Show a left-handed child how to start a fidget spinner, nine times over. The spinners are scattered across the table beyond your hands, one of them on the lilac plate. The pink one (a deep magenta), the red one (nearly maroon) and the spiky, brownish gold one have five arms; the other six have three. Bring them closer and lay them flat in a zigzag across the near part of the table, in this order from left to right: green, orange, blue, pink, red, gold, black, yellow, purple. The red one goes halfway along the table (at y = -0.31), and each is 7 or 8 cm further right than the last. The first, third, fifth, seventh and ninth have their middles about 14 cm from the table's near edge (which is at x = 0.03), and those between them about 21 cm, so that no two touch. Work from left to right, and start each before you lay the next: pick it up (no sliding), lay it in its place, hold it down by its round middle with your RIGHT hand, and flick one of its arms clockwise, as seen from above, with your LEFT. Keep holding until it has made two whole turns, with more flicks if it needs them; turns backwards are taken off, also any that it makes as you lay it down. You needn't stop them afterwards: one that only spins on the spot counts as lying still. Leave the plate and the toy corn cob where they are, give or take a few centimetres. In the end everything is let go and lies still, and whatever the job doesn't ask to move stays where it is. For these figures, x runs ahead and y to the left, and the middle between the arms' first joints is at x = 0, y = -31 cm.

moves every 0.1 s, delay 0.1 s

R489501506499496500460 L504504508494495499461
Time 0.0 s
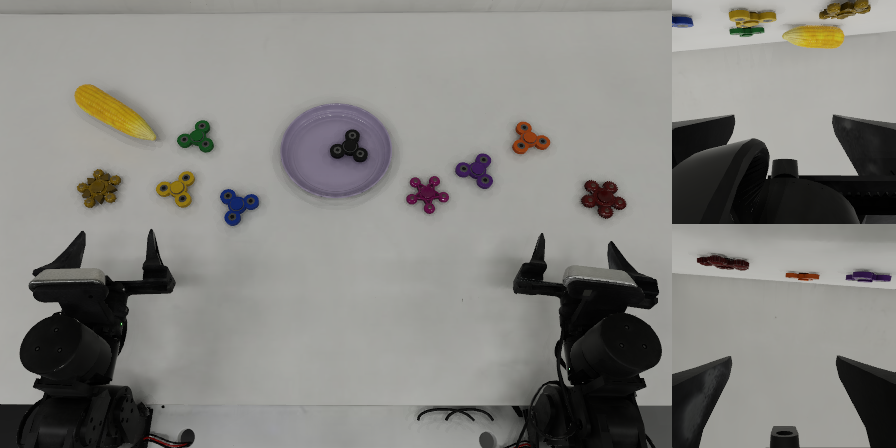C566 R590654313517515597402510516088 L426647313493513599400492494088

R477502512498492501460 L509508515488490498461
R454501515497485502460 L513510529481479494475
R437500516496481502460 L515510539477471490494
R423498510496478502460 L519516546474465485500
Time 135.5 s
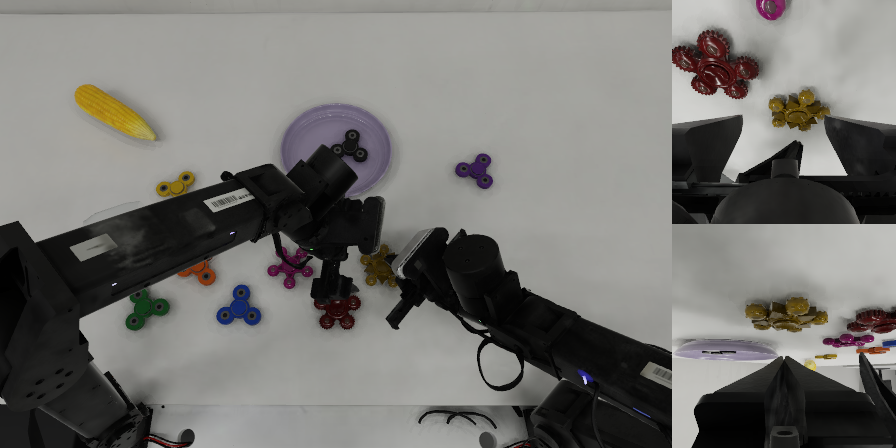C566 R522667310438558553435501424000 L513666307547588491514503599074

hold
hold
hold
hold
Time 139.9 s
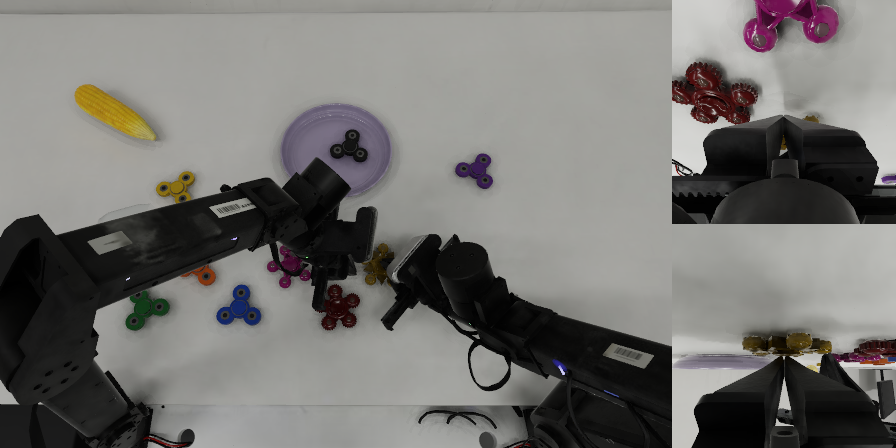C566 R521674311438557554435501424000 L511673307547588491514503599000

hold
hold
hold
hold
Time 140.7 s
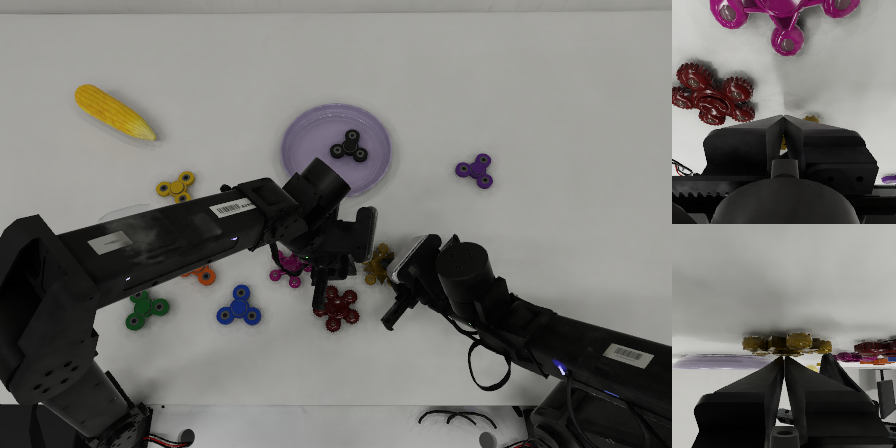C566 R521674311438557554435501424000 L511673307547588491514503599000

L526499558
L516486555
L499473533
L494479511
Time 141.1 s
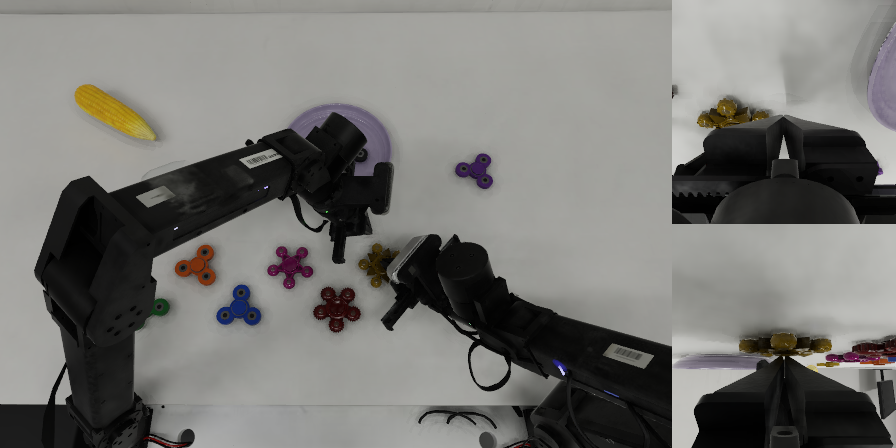C566 R521674311438557554435501424000 L517670325548587493512502599000

L497493501
L497502497
L499501498
hold
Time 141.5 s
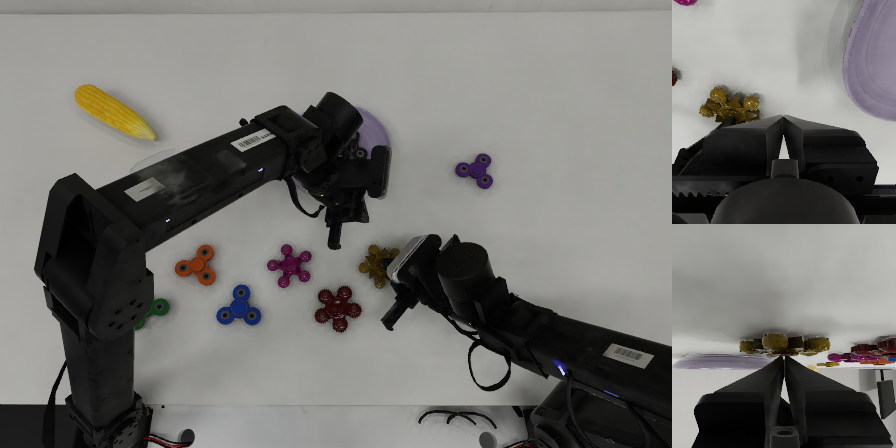C566 R521674311438557554435501424000 L516667326547588491513503599000

hold
hold
hold
hold
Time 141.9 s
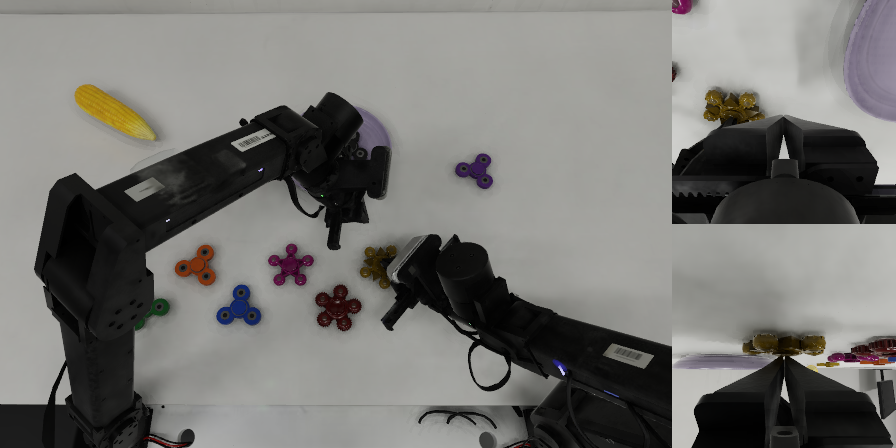C566 R521674311438557554435501424000 L516667326547588491513503599000

hold
hold
hold
hold
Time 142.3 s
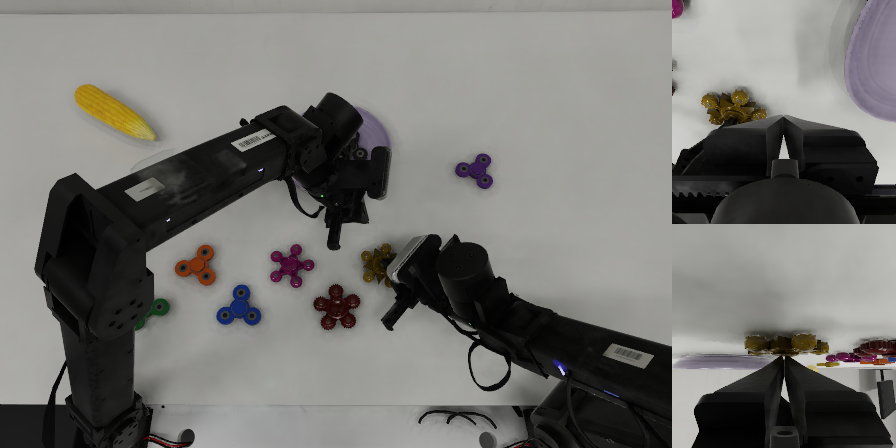C566 R521674311438557554435501424000 L516667326547588491513503599000

hold
hold
hold
hold
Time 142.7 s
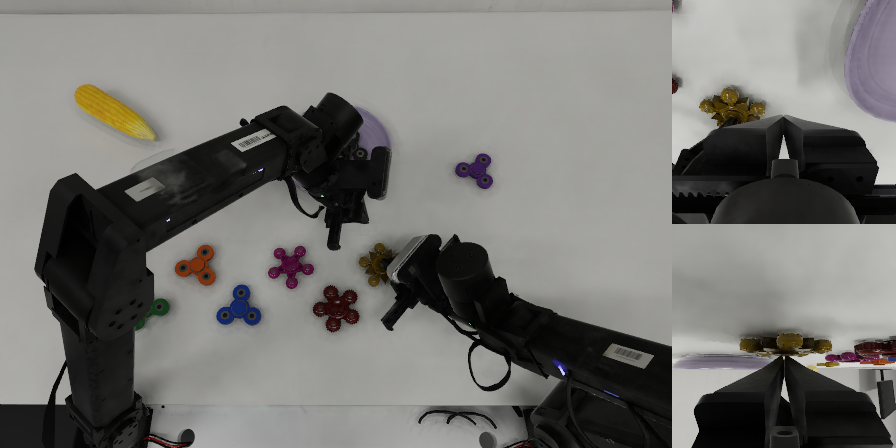C566 R521674311438557554435501424000 L516667326547588491513503599000

hold
hold
hold
hold
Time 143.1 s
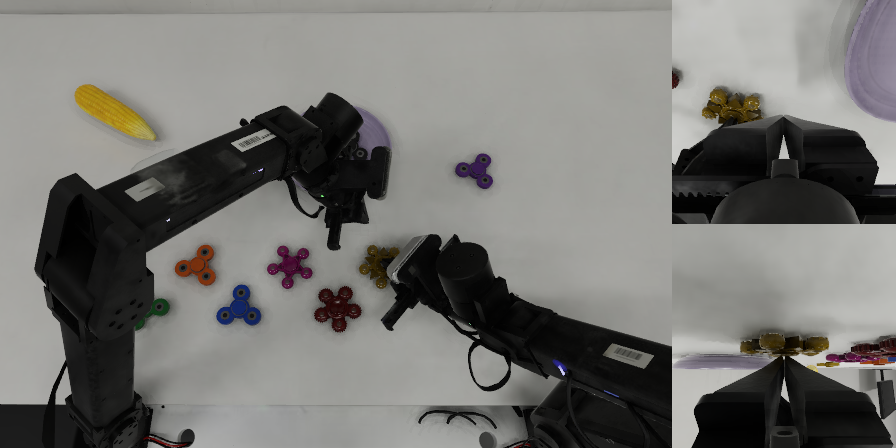C566 R521674311438557554435501424000 L516667326547588491513503599000

hold
hold
hold
hold
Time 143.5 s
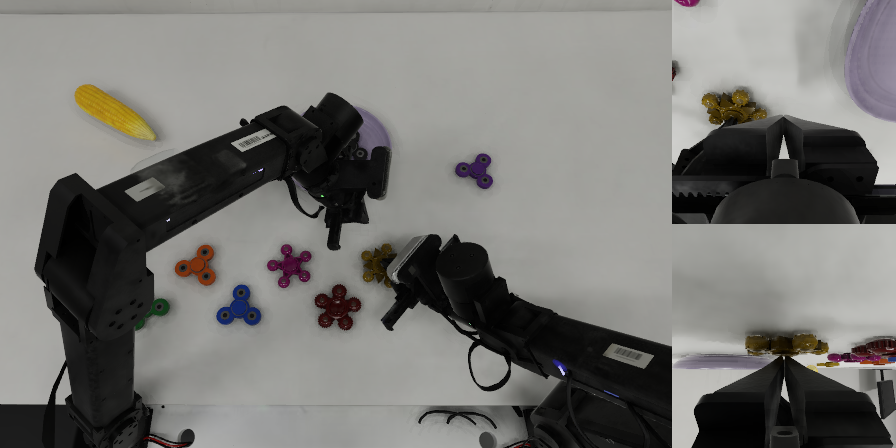C566 R521674311438557554435501424000 L516667326547588491513503599000

hold
hold
hold
hold
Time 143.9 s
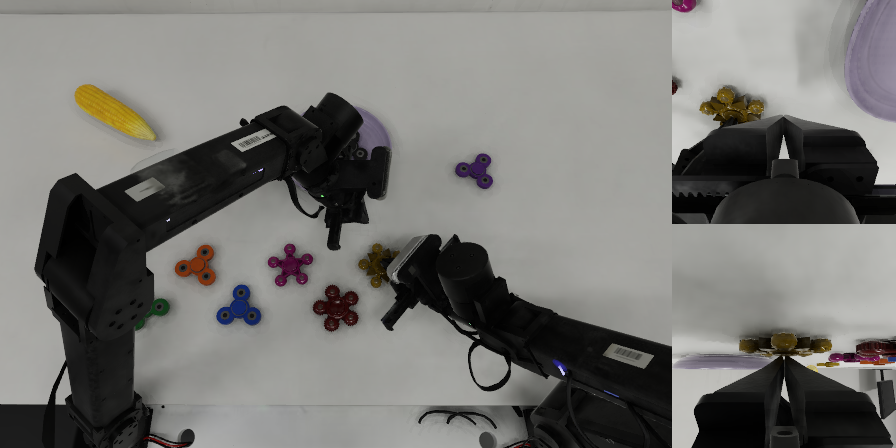C566 R521674311438557554435501424000 L516667326547588491513503599000

hold
hold
hold
hold
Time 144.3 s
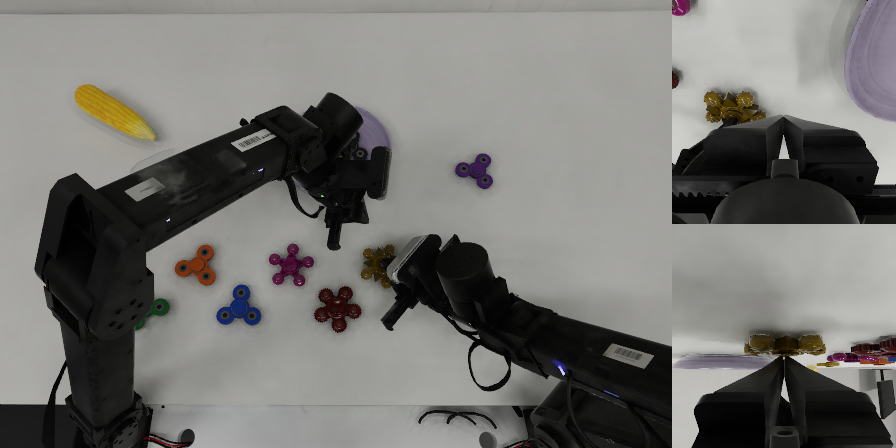C566 R521674311438557554435501424000 L516667326547588491513503599000

hold
hold
hold
hold
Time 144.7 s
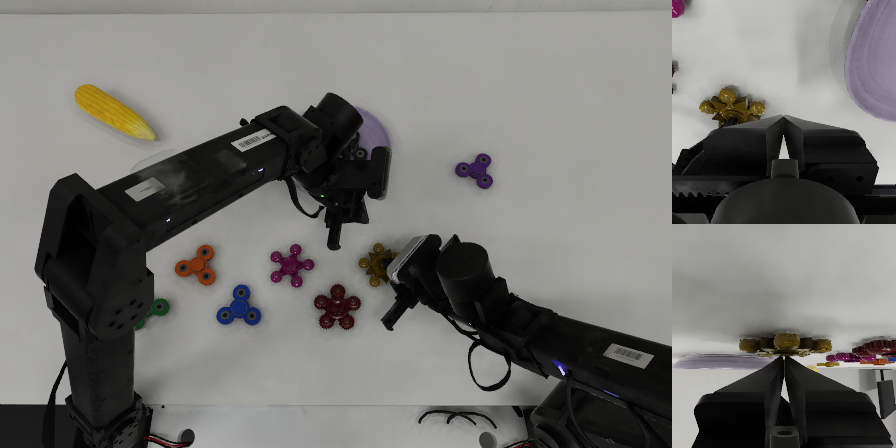C566 R521674311438557554435501424000 L516667326547588491513503599000

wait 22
R496489504 L497495508500497500540
R492478508 L495491516500493500540
R506473504499494498500 L487492536500484502538
R519469501500488499500 L480497551500476503518
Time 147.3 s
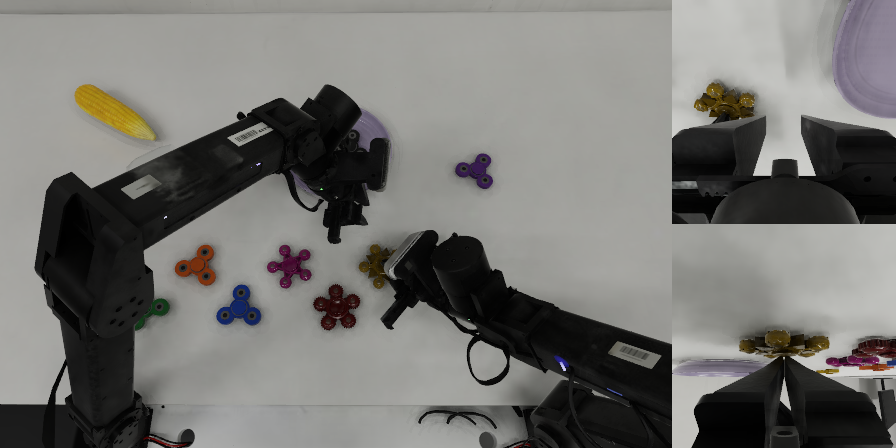C566 R522673310440563550436500424000 L515664330548587493509503600036

R540475492499476496500 L476501559499472505506
R554482485497467493500 L477501559499472504500
R557486481498463491500 L482501544499479503500
R554488480501462492500 L486501531499484503500
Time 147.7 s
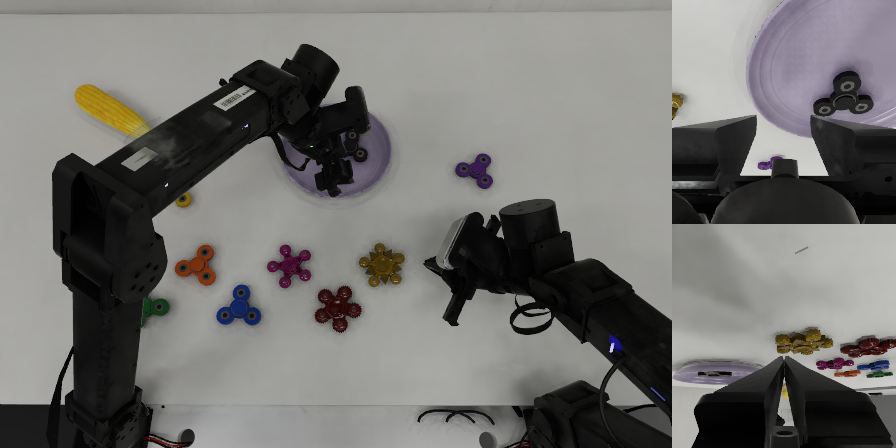C566 R541668306436572528457496410000 L508664351544589508478503597048

R540490486504469494500 L492501515499491502500
R528491492506476496500 L496502505500496501500
R512491501507486499500 L497502502
R504492506507494500500 L498501502
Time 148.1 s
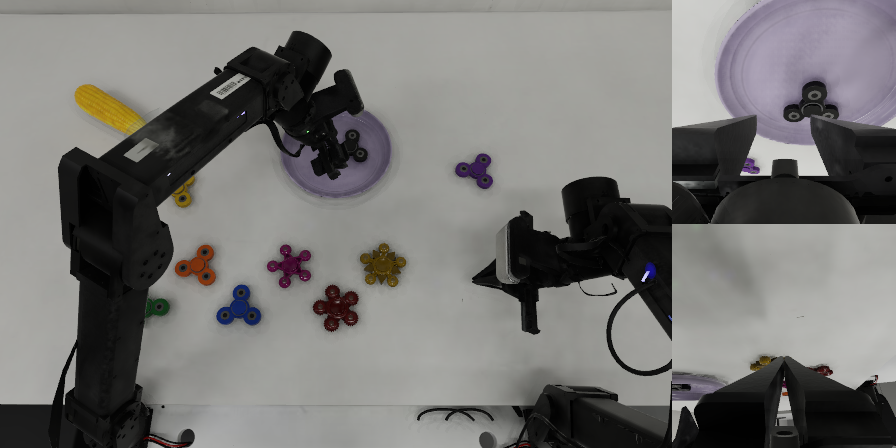C566 R555667299437577503488494401000 L505664356542590511468504595048

R500493509507498500500 L499500502
R500493511507499500500 L499500502
R500494511506500500500 L499500502
R500494511506500500500
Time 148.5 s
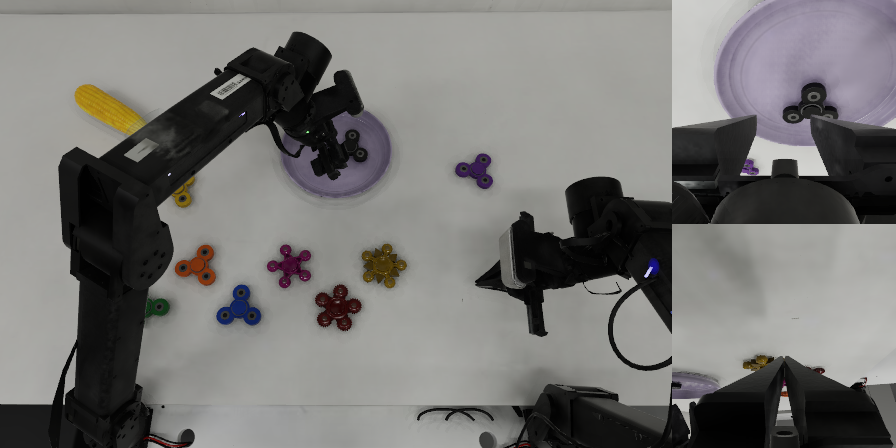C566 R556666299437577502491496400000 L505664356542590511468503595048

R500496509505500501500
R500497506
R499498503
R499499502
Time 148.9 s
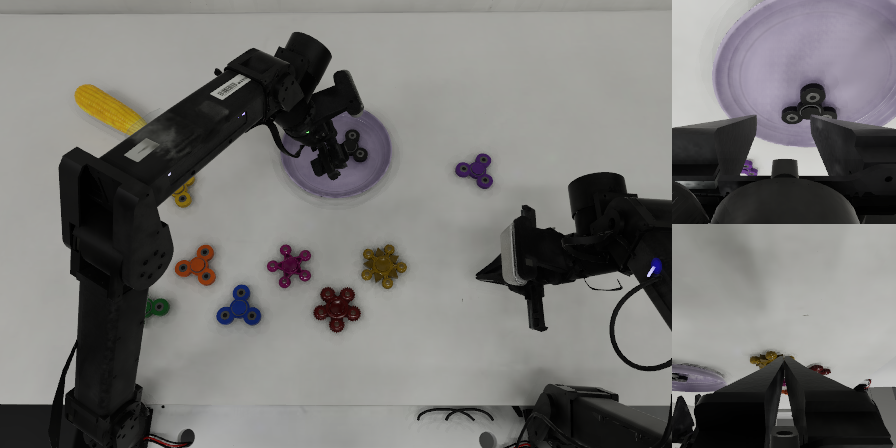C566 R556665301437577505492500400000 L505664356542590512467503594048

hold
hold
hold
hold
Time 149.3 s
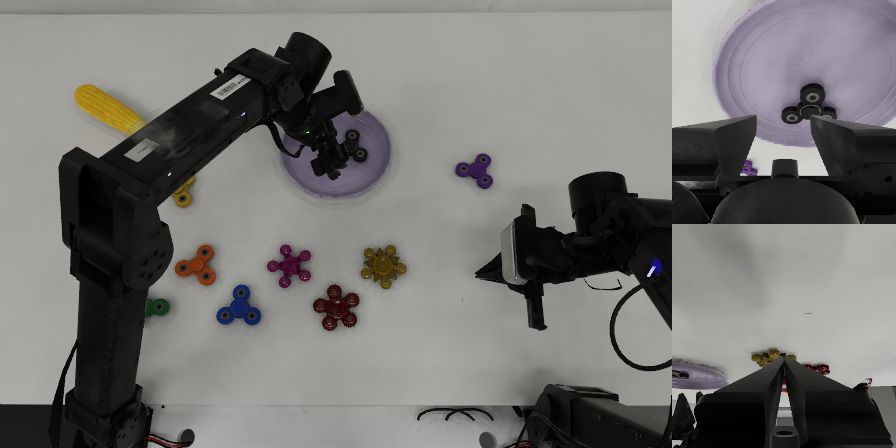C566 R556665301436577506492500400000 L505664356542590512467503594048

hold
hold
hold
hold
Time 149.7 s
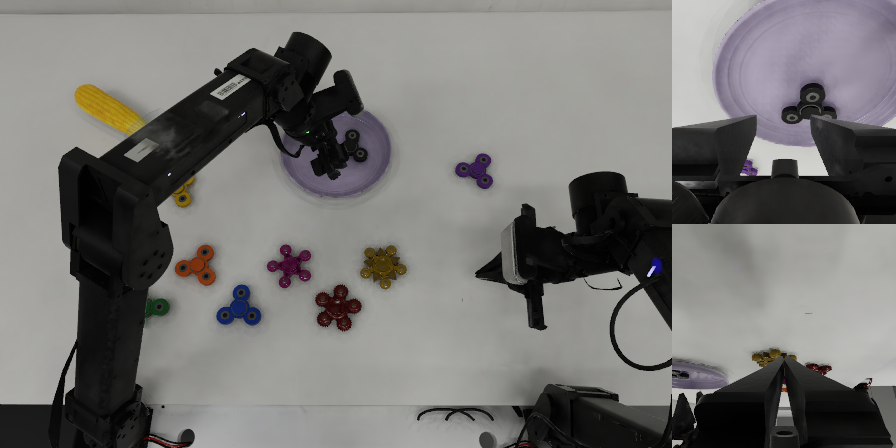C566 R556665301436577506492500400000 L505664356542590512467503594048

hold
L500504510
L500508520
L499520522
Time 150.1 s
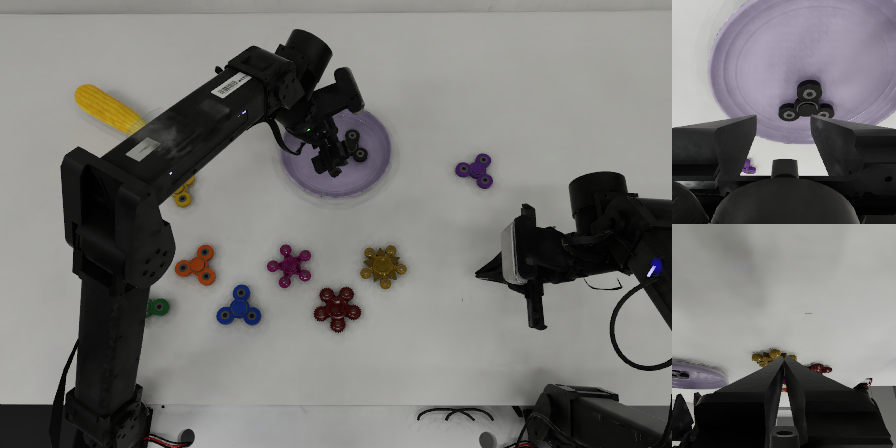C566 R556665301436577506492500400000 L505664359542590513467502594048

L498529517
L500524508
L502516503
L502507501
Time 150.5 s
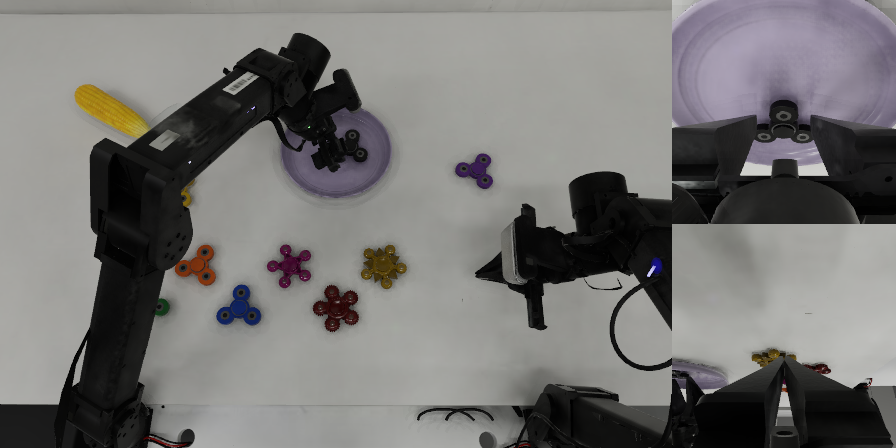C566 R556665301436577506492500400000 L504673364541591512466503594048

L502505500
L502503499
L501504499
L501504499
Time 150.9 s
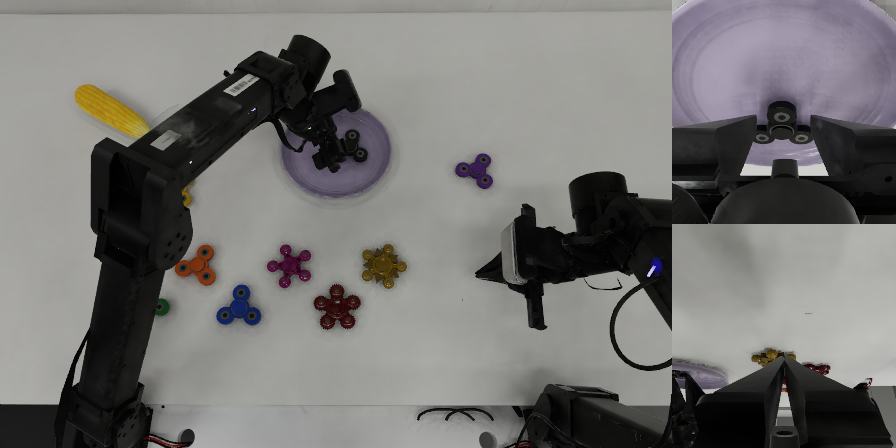C566 R556665301436577506492500400000 L505673365541590513466502594048

L501504499
L500503499
hold
hold
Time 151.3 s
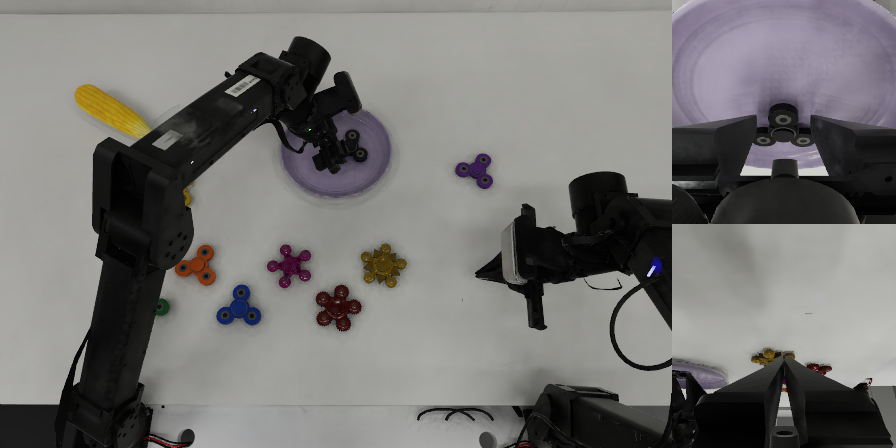C566 R556665301436577506492500400000 L505674364542590512467503594048

hold
hold
hold
hold
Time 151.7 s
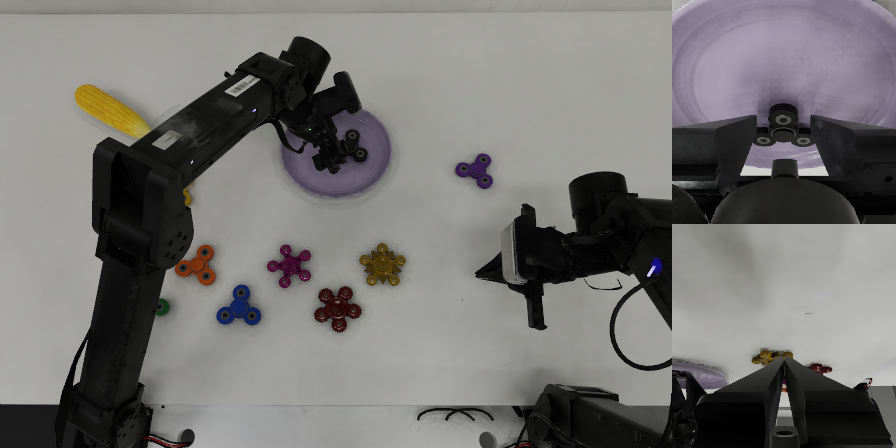C566 R556665301436577506492500400000 L505674364542590512467503594048

hold
L500500500500500500463
L500500500500500500463
L500500500500500500476
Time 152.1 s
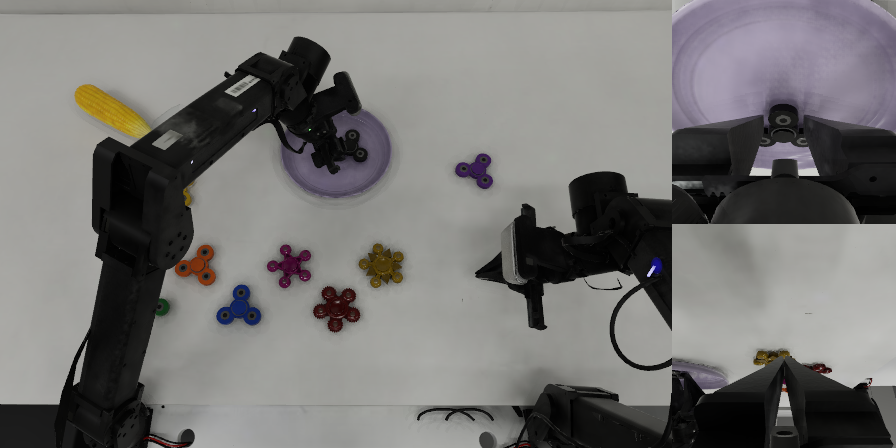C566 R556665301436577506492500400000 L505674364542590512467503594031

L500500500500500500485
L500500500500500500485
L500500500500500500485
L500488500
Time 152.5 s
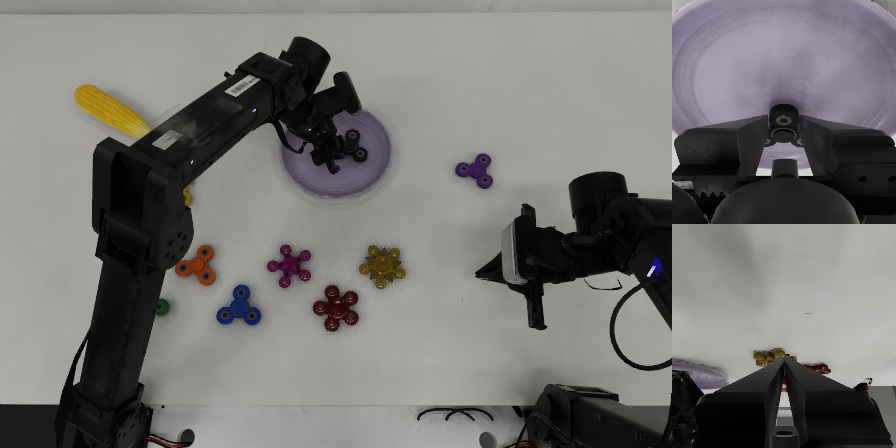C566 R556665301436577506492500400000 L505674364542590512467503594027

L500476499
L508467480500499500490
L517464460500498500490
L527473441500497500490
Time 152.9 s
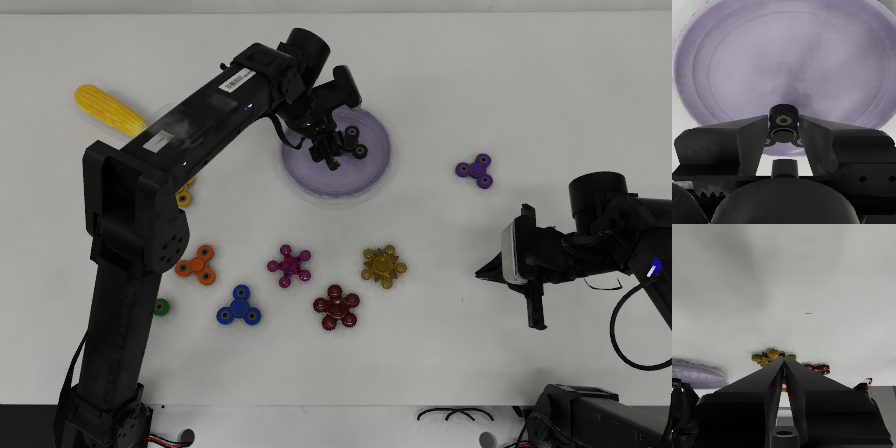C566 R556665301436577506492500400000 L505667360541591511467503594027

L532486434501496499490
L530495434501494500490
L529495438502493499490
L530493438503493498490
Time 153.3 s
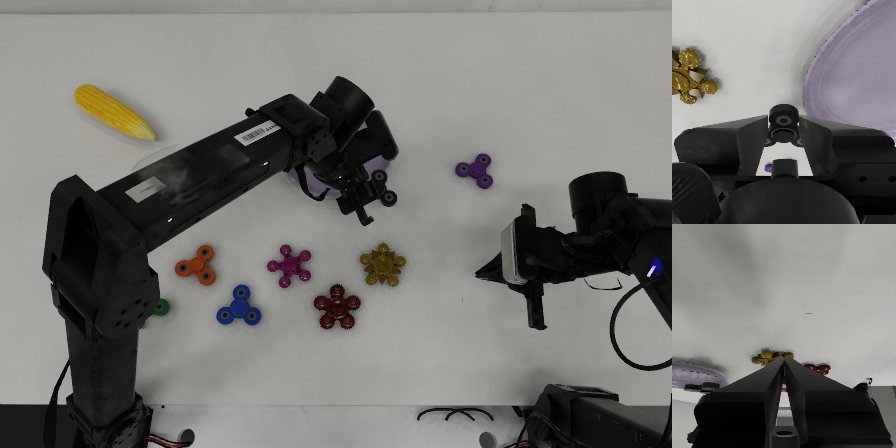C566 R556665301436577506492500400000 L517664334539591511465504594027

L530493438502493498490
L531493437502493498490
L530494437502493499490
L528503441502493499490
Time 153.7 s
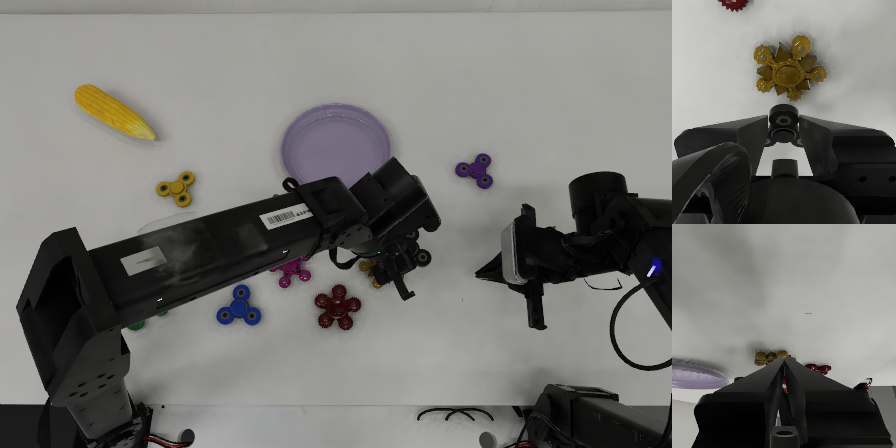C566 R556665301436577506492500400000 L528663307538591513461503592027

L525512446502493498490
L515520470502494498490
L508524491502495498490
L503519505503496498490
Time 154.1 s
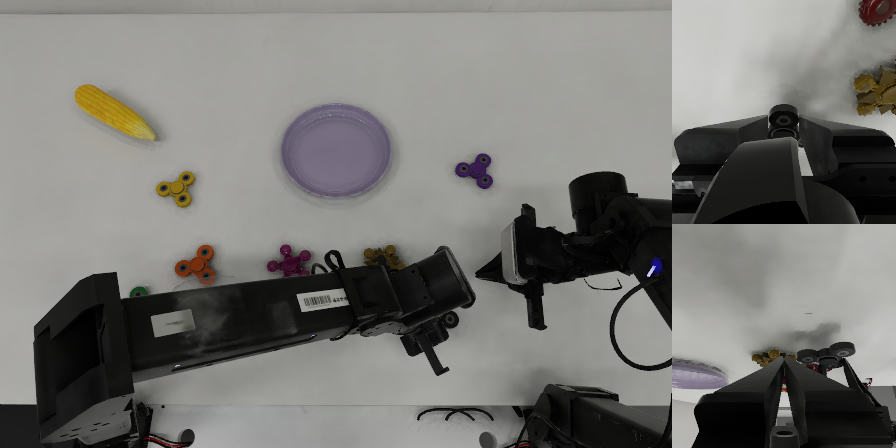C566 R556665301436577506492500400000 L536670288538592514458503591027

L504511505503497498490
L504501505502498498490
L502499504
L500499503
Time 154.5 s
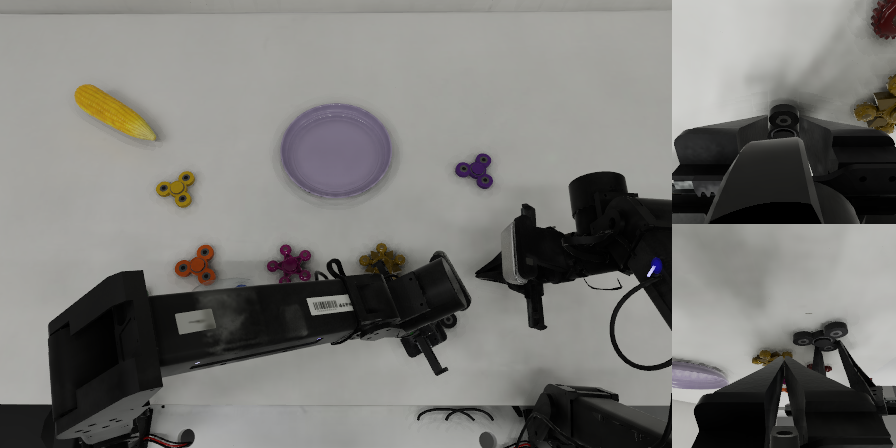C566 R556665301436577506492500400000 L536675289539591516456503590027

L500499502
L500499502
L500499502
L500499502
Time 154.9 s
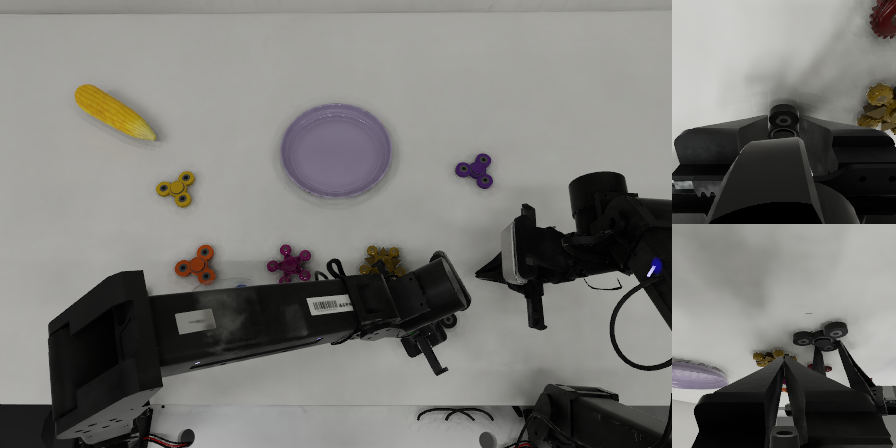C566 R556665301436577506492500400000 L536675289539591516456502590027

hold
hold
hold
L500499501501500500516
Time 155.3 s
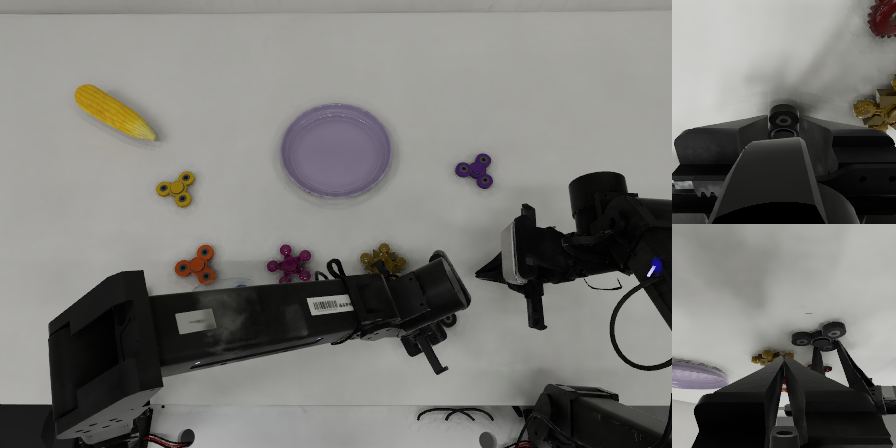C566 R556665301436577506492500400000 L536675290538591517455502590027

L500499501501500500516
R495500494 L500487499501499498512
R490501488 L501475497501499497500
R482503481 L503474487508495484500
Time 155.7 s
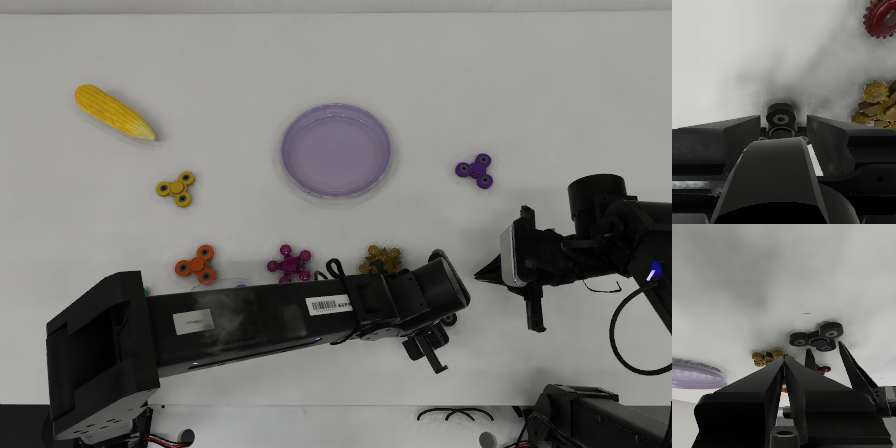C566 R555665300436577506492501400000 L536673290538590519455501589041

R478504477 L504481478515491472500
R483506482 L507489478514491472500
R490507490499503498500 L511488488512491476500
R497505497500502498500 L508489498507494485500
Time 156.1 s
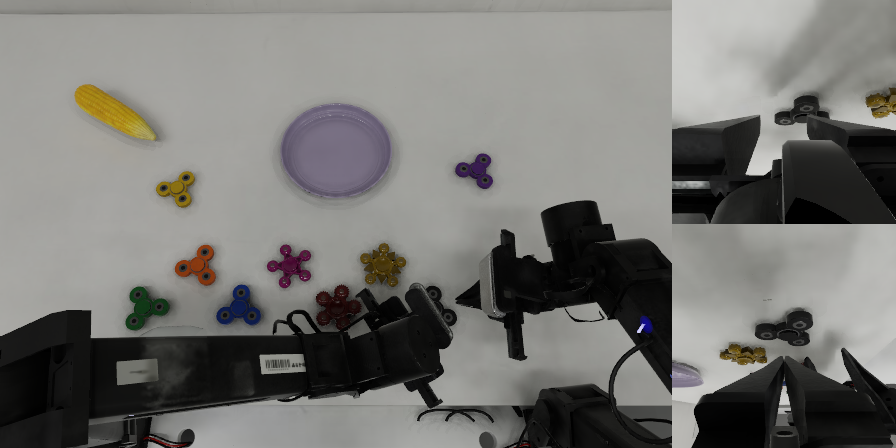C566 R548667292435576505493500400000 L536669282557574535448500585041

R500502501 L504492500503497493500
R501501502 L503494501501499497500
R501501502 L501496501
R502501501 L501496501
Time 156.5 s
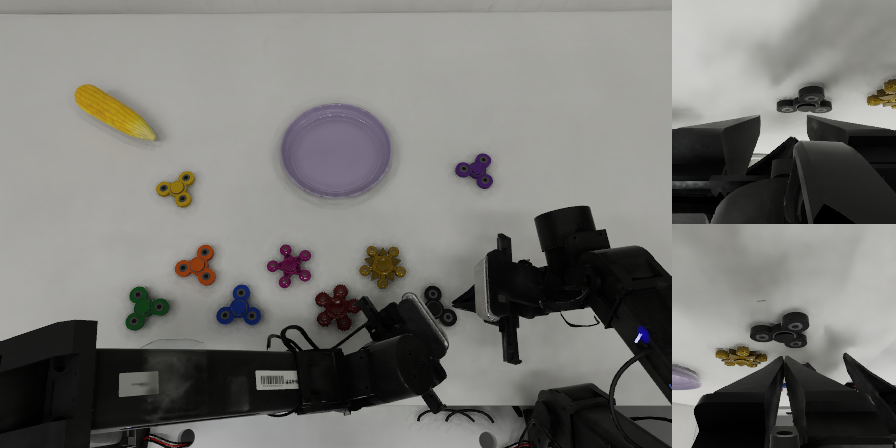C566 R547667291435576505493500400000 L537667282561568540445500583041

R502501501 L501496500
L501497500
hold
hold
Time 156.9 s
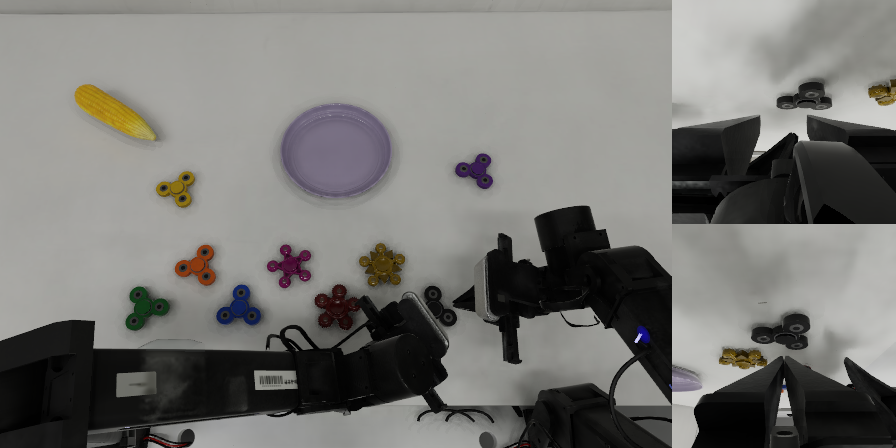C566 R547667291436577505492500400000 L538667282562567541445501583041

hold
hold
hold
hold
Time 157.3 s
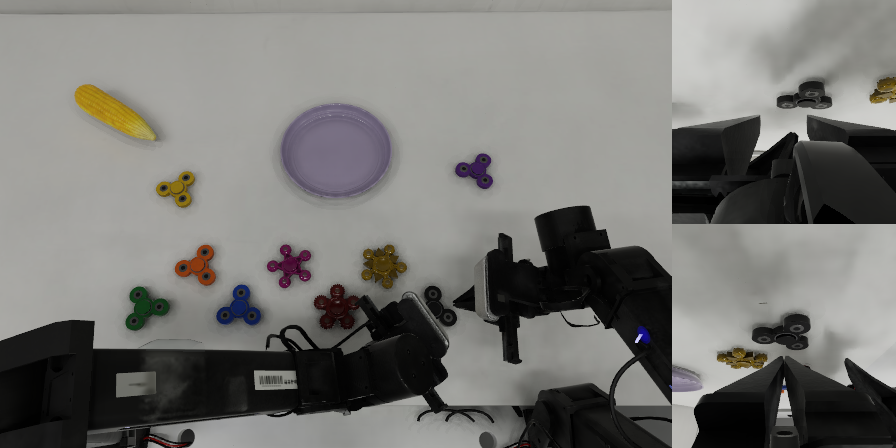C566 R547667291436577505492500400000 L538666282562567541445501583041

hold
hold
hold
hold
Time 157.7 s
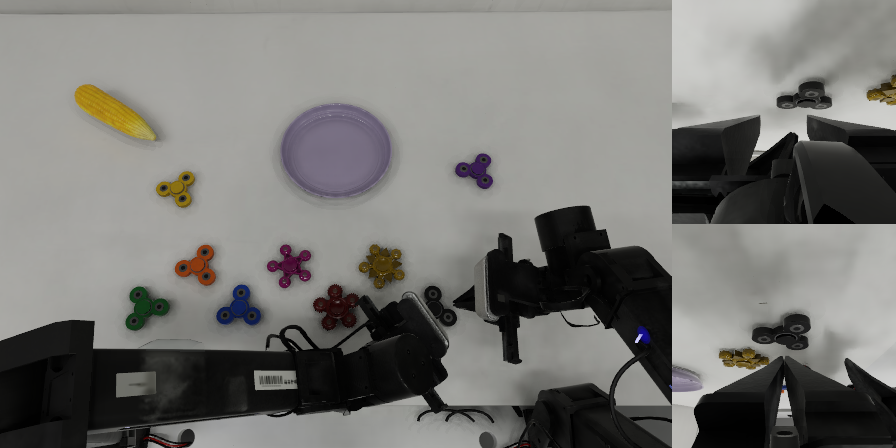C566 R547667291436577506492500400000 L538666282562567541445501583041

hold
R491500501 L503503499500500500460
R483501501 L507505498500500500460
R483508502 L507509498500500500473
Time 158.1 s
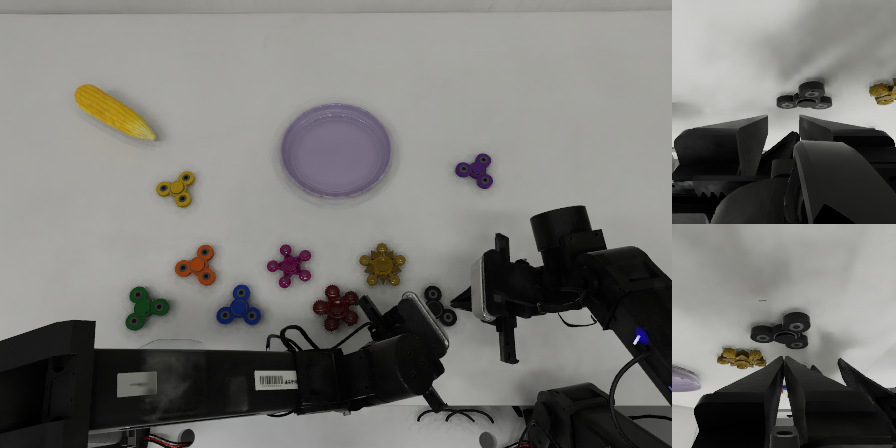C566 R545668291436577505493500400000 L538667282562567541445501583017

R487515503 L505511499500500499493
R493515503 L503512500
R497511503 L502513500
R499508502 L501513500
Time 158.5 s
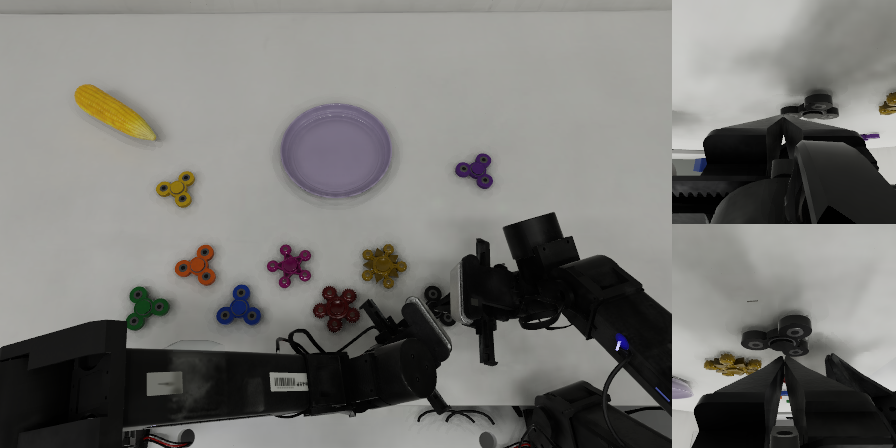C566 R541672291437577505492500400000 L540671282563566541444501583000

R500509502 L501513500
R500505502 L501508500
R501504501 L500504500
R502504499
